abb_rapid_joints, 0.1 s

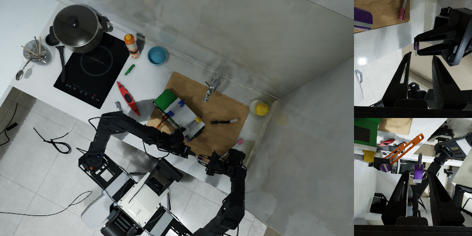R joints 23 100 -95 53 46 87, 321 -87 167, -26 79 -55, -92 -37 -9, 25. L joints -60 94 -72 0 9 -57, 312 -30 202, 31 -72 -62, 13 -62 77, 26. Camera 237 8 1458, 12 10 -99, 65 -76 1
T_ROB_R: MoveAbsJ [23.0,100.3,-95.4,53.3,45.6,86.8], vmax, fine, tool0;
T_ROB_R: g_MoveTo 24.5;
T_ROB_L: MoveAbsJ [-59.6,94.2,-71.8,0.2,8.7,-56.6], vmax, fine, tool0;
T_ROB_L: g_MoveTo 25.7;

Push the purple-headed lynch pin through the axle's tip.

T_ROB_R: MoveAbsJ [23.4,98.0,-93.1,50.3,46.3,90.2], vmax, fine, tool0;
T_ROB_R: g_MoveTo 0.0;
T_ROB_L: MoveAbsJ [-60.4,94.8,-70.9,-1.6,8.7,-56.9], vmax, fine, tool0;
T_ROB_L: g_MoveTo 26.6;
